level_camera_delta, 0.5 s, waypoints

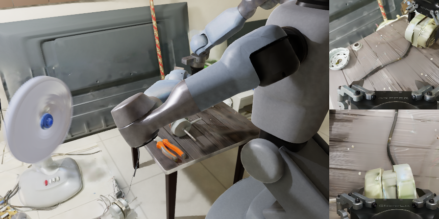R 149 740 1290, -7 100 -7, -55 2 83, 103. L 28 669 1105, -8 74 66, 99 16 -6, 103. Camera 1196, 0 53 85, 100 0 0

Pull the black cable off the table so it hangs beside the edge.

R500503500500502500449 L449524544476558515427
